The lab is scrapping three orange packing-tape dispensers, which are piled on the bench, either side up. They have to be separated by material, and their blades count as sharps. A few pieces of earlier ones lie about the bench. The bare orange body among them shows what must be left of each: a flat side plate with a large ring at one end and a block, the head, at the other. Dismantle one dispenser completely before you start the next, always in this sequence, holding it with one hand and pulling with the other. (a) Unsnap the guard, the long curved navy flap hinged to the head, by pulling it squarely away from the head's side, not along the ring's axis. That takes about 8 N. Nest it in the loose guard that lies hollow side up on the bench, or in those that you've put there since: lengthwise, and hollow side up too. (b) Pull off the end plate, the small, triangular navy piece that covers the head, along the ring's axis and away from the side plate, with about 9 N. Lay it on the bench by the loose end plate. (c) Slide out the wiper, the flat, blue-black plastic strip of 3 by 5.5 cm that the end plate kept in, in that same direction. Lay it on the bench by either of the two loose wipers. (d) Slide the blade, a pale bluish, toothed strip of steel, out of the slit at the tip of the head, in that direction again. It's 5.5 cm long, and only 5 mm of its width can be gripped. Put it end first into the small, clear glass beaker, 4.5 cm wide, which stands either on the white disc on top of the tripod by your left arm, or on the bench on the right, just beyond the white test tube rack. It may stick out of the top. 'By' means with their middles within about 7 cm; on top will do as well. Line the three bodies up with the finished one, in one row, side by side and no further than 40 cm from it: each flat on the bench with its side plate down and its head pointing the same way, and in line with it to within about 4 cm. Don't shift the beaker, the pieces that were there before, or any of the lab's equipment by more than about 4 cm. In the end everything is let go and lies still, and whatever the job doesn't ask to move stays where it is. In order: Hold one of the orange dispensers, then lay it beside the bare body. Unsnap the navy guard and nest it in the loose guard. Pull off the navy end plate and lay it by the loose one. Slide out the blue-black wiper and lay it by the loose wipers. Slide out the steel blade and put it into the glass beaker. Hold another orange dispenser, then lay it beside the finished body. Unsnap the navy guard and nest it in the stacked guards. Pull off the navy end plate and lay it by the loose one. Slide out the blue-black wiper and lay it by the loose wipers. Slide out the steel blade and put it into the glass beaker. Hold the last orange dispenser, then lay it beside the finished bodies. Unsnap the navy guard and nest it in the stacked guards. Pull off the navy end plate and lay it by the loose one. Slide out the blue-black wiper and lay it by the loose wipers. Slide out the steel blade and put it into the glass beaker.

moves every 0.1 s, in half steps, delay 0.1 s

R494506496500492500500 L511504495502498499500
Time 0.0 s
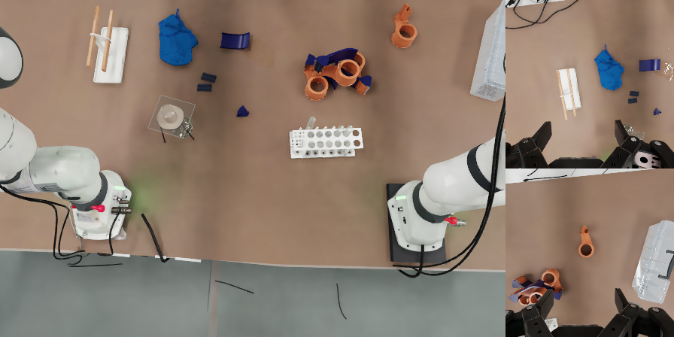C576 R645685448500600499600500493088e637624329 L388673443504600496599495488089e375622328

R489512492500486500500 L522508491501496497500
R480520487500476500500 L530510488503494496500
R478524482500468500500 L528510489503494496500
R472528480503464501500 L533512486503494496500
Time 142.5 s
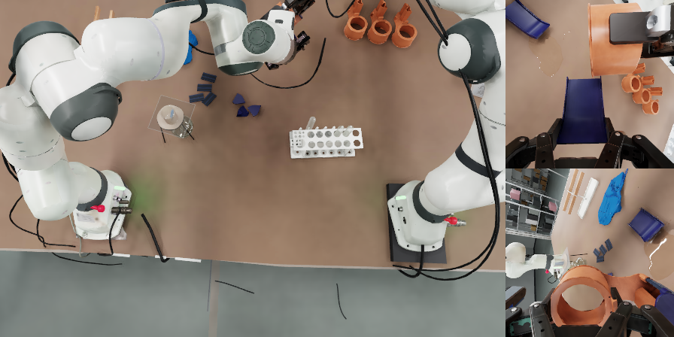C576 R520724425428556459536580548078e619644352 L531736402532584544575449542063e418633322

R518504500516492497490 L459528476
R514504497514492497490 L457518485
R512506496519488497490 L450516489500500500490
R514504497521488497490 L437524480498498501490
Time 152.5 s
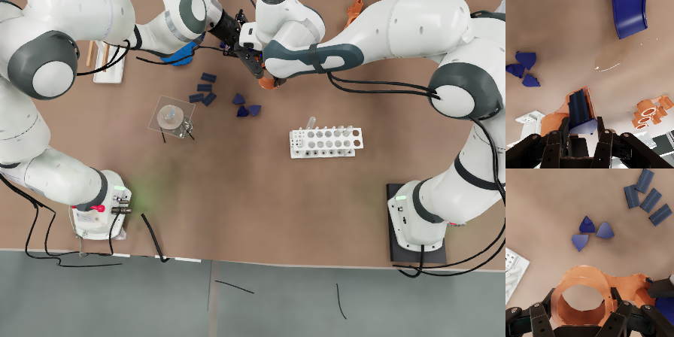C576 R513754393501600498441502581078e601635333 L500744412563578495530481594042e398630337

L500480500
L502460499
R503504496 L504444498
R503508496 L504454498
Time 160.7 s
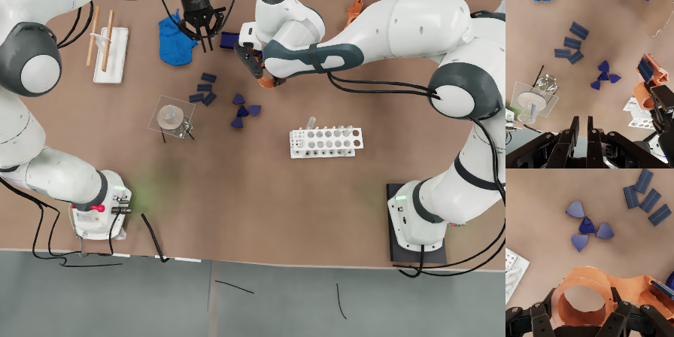C576 R513754393500600497442502581077e601635333 L469721399516585450596500529016e393629338

L532498538
L538502528496504502500
L553514521495504503500
L571526527492504502500
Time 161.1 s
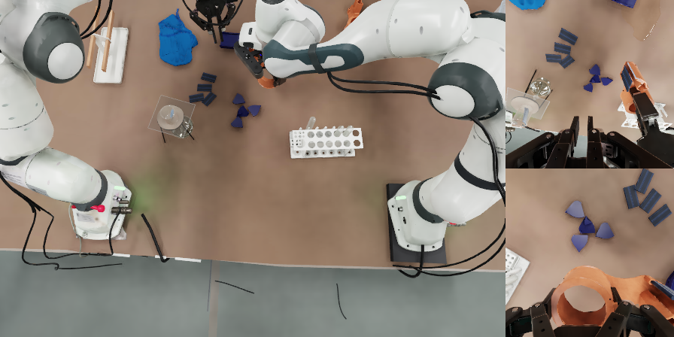C576 R513754393500600497442502581077e601635333 L480723406513583447597501526016e399640350

L547518524
L539514512496502502500
L547516501496504502500
L565532497496506500500
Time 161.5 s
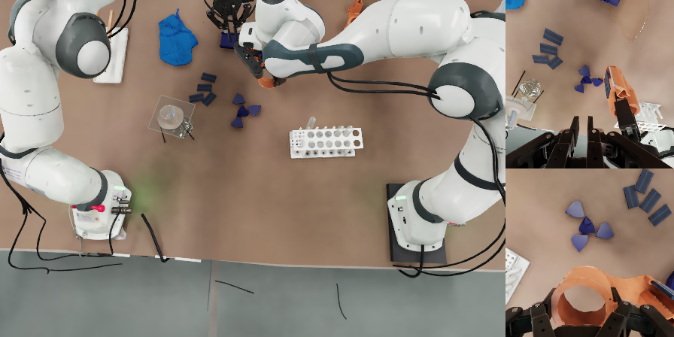C576 R513754393500600497442502581077e601635333 L488726408512582444597502524016e405650356

L548532503
L519526506498500501500
L503524505
L505536502
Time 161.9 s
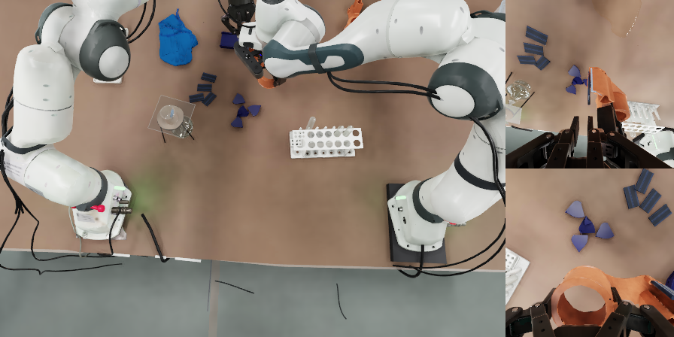C576 R513754393500600497442502581077e601635333 L494734408511581442597503523016e411658360

L508534503
L504522503
L502514504
L504518503
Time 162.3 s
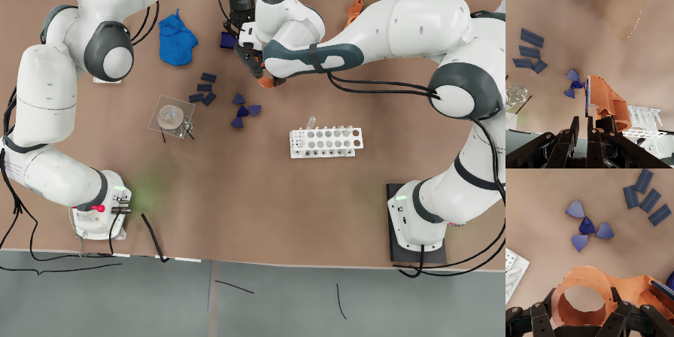C576 R513754393500600497442502581077e601635333 L495738408511581442597503523016e412660361

L504518503
L504518503
L504516503
L504512503
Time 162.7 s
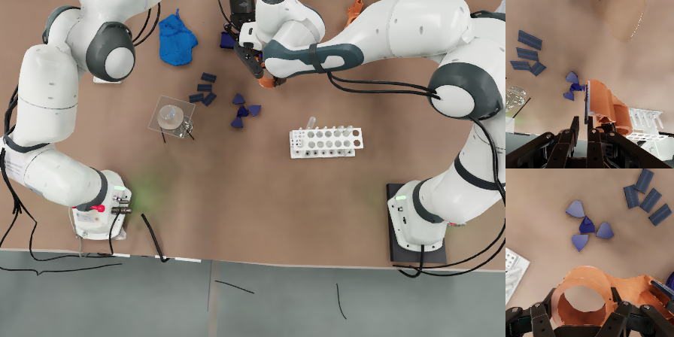C576 R513754393501600497442502581077e601635333 L495741408511581442597503523016e412661361

L505508502
L505504502
L505504502
L505504502
L505504502
L505504502
L505502502
L504502500
L504502500
L504502500
L504502500
L504502500
L504502500
L507504501
L510506502
L510506502499500498485
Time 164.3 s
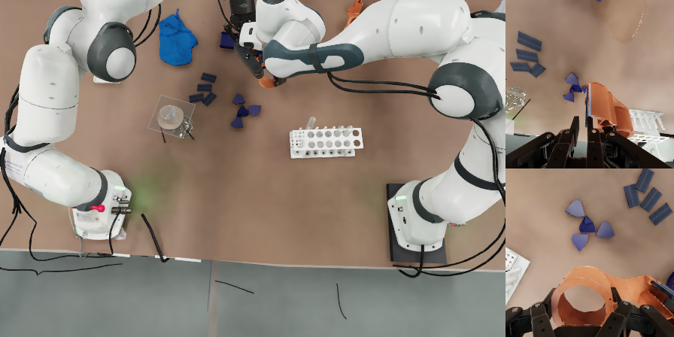C576 R513754394501600497442503581077e601635333 L495741409510581442597504523014e412662361

L508506503499500498485
L507504501499500498488
hold
L504490500
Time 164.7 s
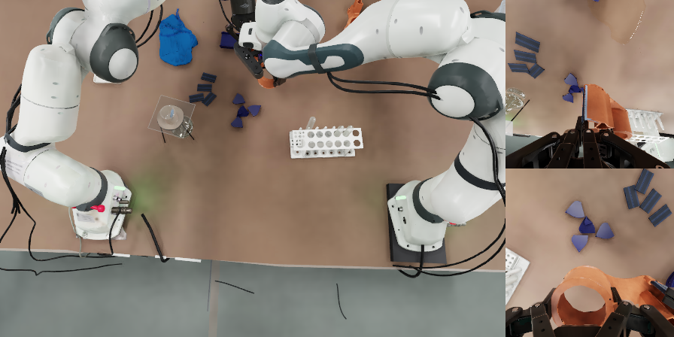C576 R513754393500600498442502581077e601635333 L496742409511581442597503522004e413663362

L504478498
L505462497
R501506497 L506450495
R504506498 L504434494
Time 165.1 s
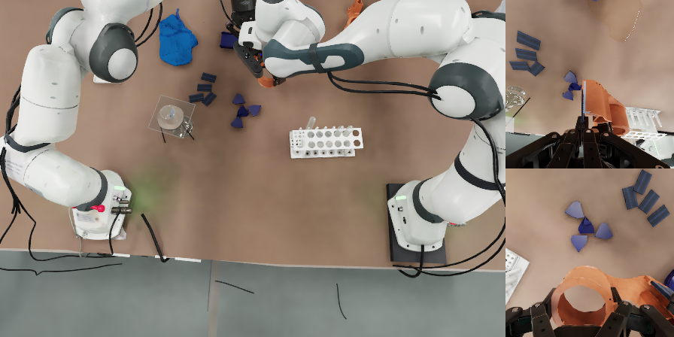C576 R513753393500600498441502581077e601635333 L497736409511581442597502522004e413662361

R504504500 L499424494
R508500503 L493448495
R504500500 L495482498
L495508498
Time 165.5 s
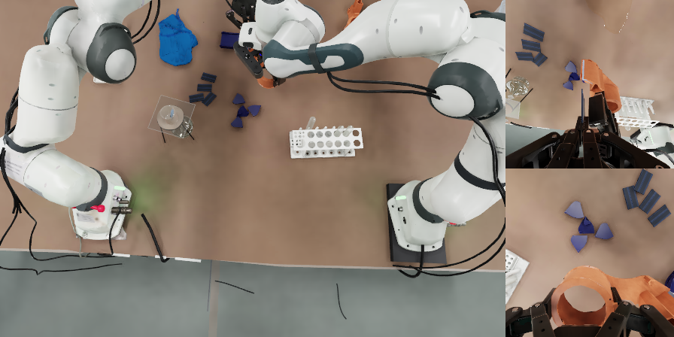C576 R513754393500600497442502581077e601635333 L498727408511581442597502523004e413661360

L496502500
L493492499
L492494497
L495500498
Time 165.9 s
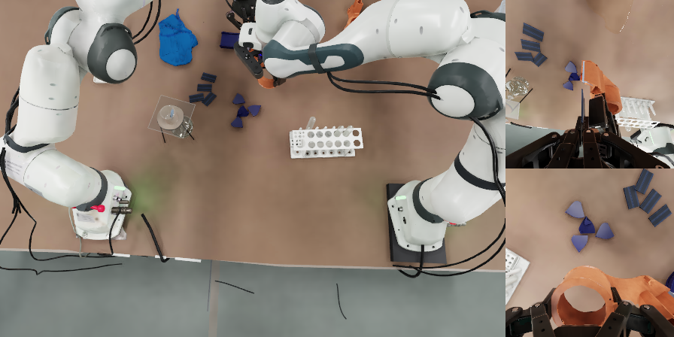C576 R513754393500600497442502581077e601635333 L497726408511581442597503523004e413661360

hold
hold
hold
L469502495496500511497
L439506490492498520497
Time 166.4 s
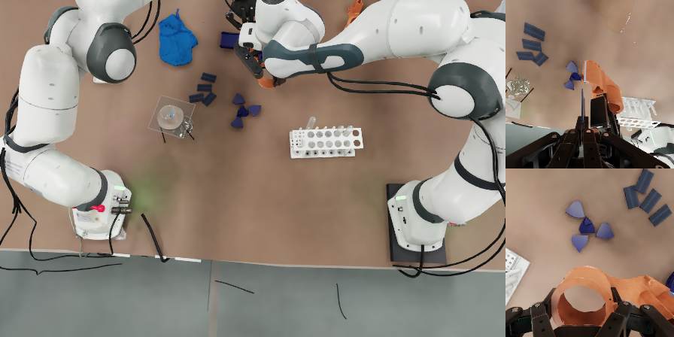C576 R513754393500600497442502581077e601635333 L495727407509580441597505523004e412661360

L446504491493498517497
L454514492494498514497
L446526486495500521497
L433536486492500524497
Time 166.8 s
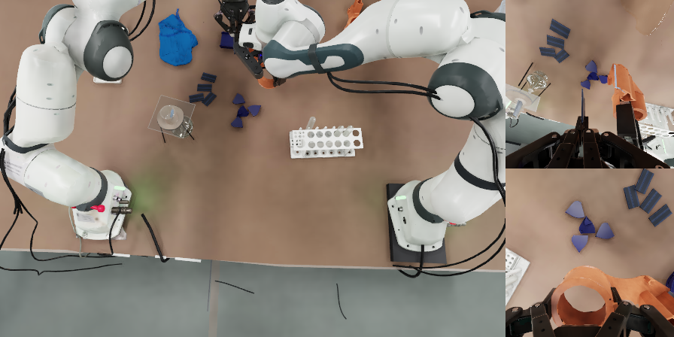C576 R513754393500600497442502581077e601635333 L483730405499577437595520523004e411660361

L459520494494500514497
L466526494495500513497
L461540493495500521497
L450556489493500526497
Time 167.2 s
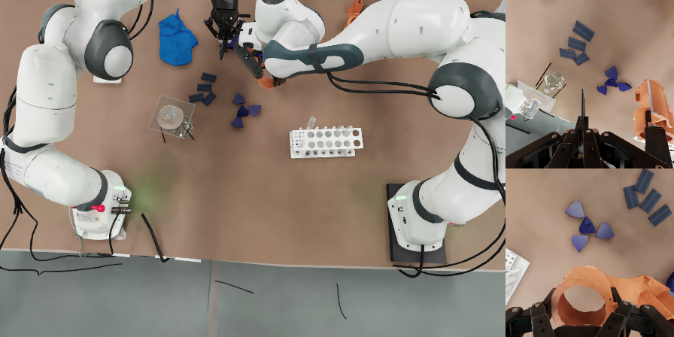C576 R513754393500600497442502581077e601635333 L474736404489574433592534522004e411661362

L471538494496500515497
L470532497498500514497
L460538495497500521497
L453558490494500525497
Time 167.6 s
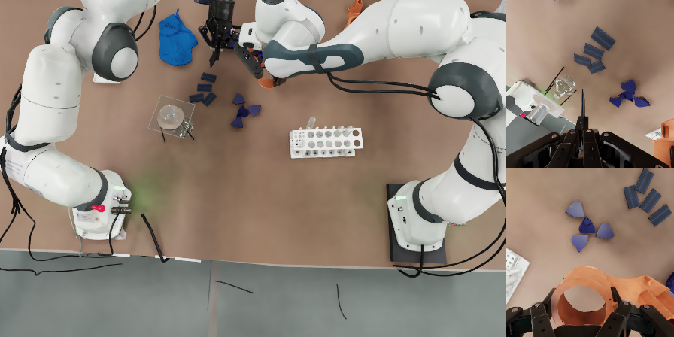C576 R513754393500600497442502581077e601635333 L466745402479569431586547521004e412665363

L475544494496500515497
L472532498496500515497
L461536497497500521497
L454560492496502524497
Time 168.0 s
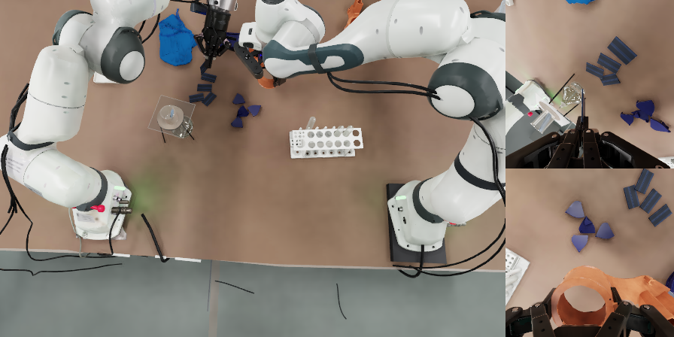C576 R513754393500600497442502581077e601635333 L457756400469562428577560519004e414671364

L475544494499502516497
L474532497499502516497
L464536500499502521497
L457558494496502524497
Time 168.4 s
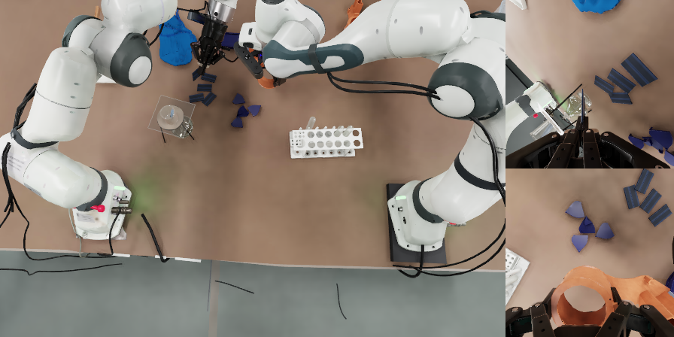C576 R513754393500600497442502581077e601635333 L450765399460556428569571517004e416678366

L475546494499500516497
L487526500500502509497
L491522504
L491534500500500504497
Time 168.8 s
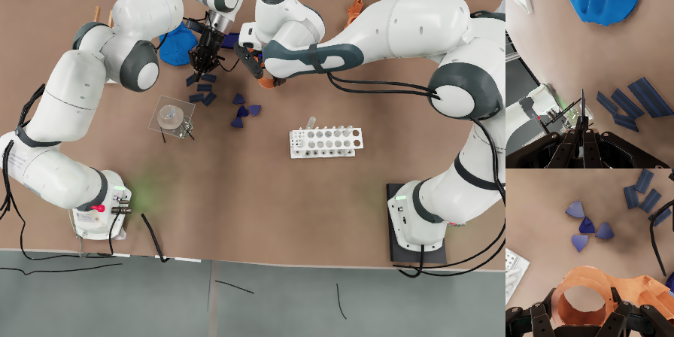C576 R513754393500600497442502581077e601635333 L447772399456553428564575516004e417684366

L493534499
L495518503
L496512502501502502497
L496516500
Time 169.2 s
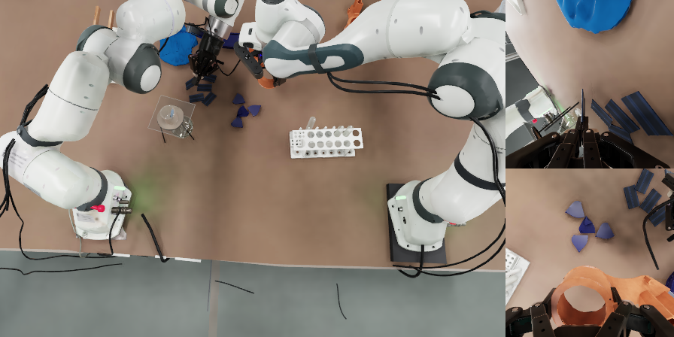C576 R513754393500600497442502581077e601635333 L446777398456553428563576516004e418687367

L496518500500500504497
L495516503
L496512502
L498506501
